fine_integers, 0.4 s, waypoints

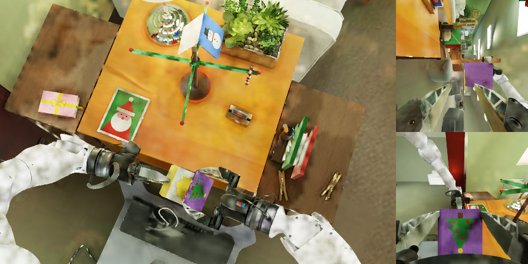R 312 -15 225, 0 96 -29, 100 0 -1, 95. L 308 75 141, 15 -99 1, 0 1 100, 49. Camera 224 -60 1336, 20 9 -98, 39 -92 0
31212,-1485,22529,-14256,-14125,-10530,9509,30784,7522,14056,15588,1117,1174,4894

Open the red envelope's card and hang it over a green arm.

31222,-1493,22516,-14248,-14134,-10511,5449,30389,10353,15996,17090,-414,2101,7789
